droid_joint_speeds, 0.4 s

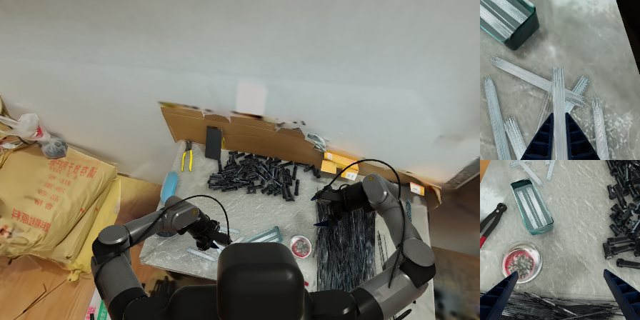R joints -46 -73 46 -65 59 -75 -6, 394 -311 172, 2 59 -81, 100 -4 0, 98. L joints -59 45 -75 -81 -81 -57 -10, 310 73 45, -23 -43 -87, -89 45 1, 12. Camera -12 15 1313, 49 -3 -87, -4 -100 2

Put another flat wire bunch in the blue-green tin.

[0.00, 0.00, 0.00, 0.00, 0.00, 0.00, 0.00, 0.03, -0.06, 0.00, 0.01, -0.27, -0.31, 0.01, -0.56, 1.00]
